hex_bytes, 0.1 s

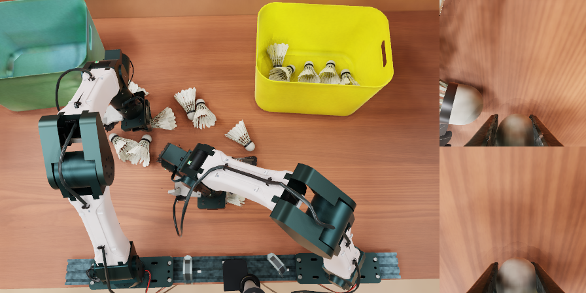R -17 879 159, 11 99 -6, 2 6 100, 21. L -209 883 359, 26 96 -9, -12 13 98, 21. Camera 908, -1 95 32, 100 1 0

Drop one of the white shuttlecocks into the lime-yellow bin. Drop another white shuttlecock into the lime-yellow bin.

7DF8447457F481A834C7079A8167577FB7FD82DC9C
